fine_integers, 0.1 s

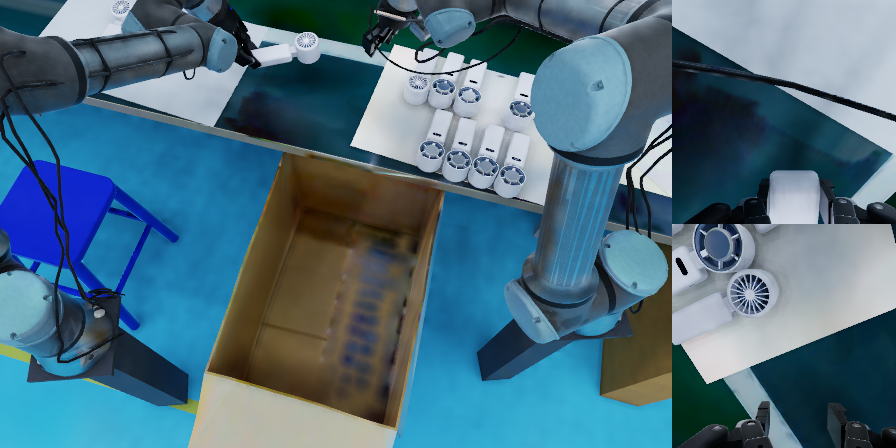R 571 -147 149, 21 19 -96, -66 75 0, 50. L 616 138 89, 5 -42 -91, 99 11 0, 42. Camera -294 8 1061, 43 -3 -90, -8 -100 -1
57065,-14687,14878,-10033,26856,1524,5048,61552,13755,8890,18569,20835,-4098,4156

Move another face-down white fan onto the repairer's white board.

58658,-20081,12656,-4084,28186,602,5106,62980,23448,7783,13718,23811,-3099,168
